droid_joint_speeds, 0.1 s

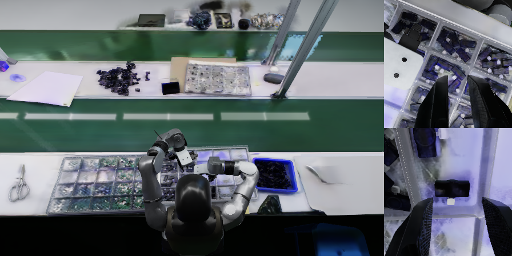R joints -90 -48 78 -22 43 79 42, 238 -94 51, 0 0 -100, 100 -1 0, 39. L joints -137 33 -149 24 -88 -52 -92, 224 38 197, -46 -20 -86, -40 91 1, 15. Camera -132 20 1086, 54 -2 -84, -1 -100 1

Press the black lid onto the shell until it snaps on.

[-0.79, -0.55, 0.43, -0.13, 0.44, -0.41, 0.23, 0.54, 0.00, 0.00, 0.00, 0.00, 0.00, 0.00, 0.00, 0.83]
